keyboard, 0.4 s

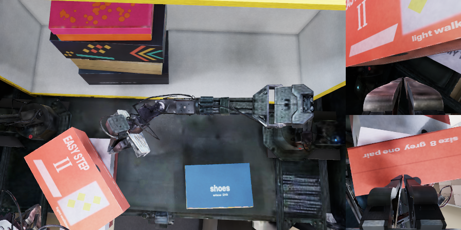R -184 779 52, -73 42 -53, 51 -17 -84, 0. L -384 768 -112, 6 76 64, 33 59 -74, 0. Camera 989, 0 98 20, 100 0 0

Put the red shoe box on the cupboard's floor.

R> a7 f12 s11 k1 j1 L> d2 f14 s4 i5 q1 l4
